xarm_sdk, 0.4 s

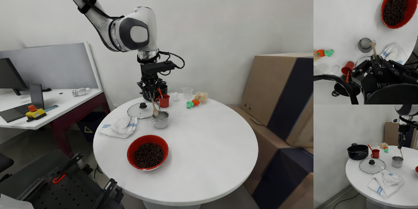R 553 -45 194, 4 6 -100, -85 53 -1, 12. Camera 133 -346 399, 75 49 -44, 51 -86 -7
arm.set_servo_cartesian([553.0, -44.7, 194.0, -179.5, 4.0, -122.2])
arm.set_gripper_position(117)

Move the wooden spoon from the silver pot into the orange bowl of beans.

arm.set_servo_cartesian([479.8, -60.2, 180.8, -180.0, -8.8, -122.7])
arm.set_gripper_position(4)
